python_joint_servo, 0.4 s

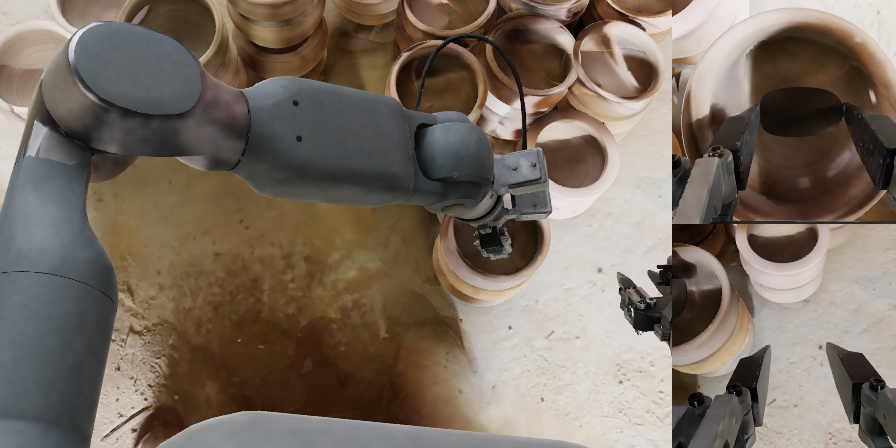R joints -53 2 -33 122 82 -2 26, 358 -332 254, 60 10 -79, 17 -99 0, 38. L joints -16 -87 92 -75 -81 34 3, 423 -178 184, 6 -38 -92, -99 -17 0, 53. Camera 100 20 1197, 29 3 -96, 10 -100 0
right.servo_j([-0.922, 0.028, -0.575, 2.131, 1.427, -0.037, 0.459])
right.gripper.move(0.038)
left.servo_j([-0.271, -1.511, 1.602, -1.311, -1.420, 0.587, 0.053])
left.gripper.move(0.053)

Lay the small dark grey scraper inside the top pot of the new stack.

right.gripper.move(0.039)
left.servo_j([-0.223, -1.563, 1.628, -1.218, -1.400, 0.579, 0.072])
left.gripper.move(0.040)
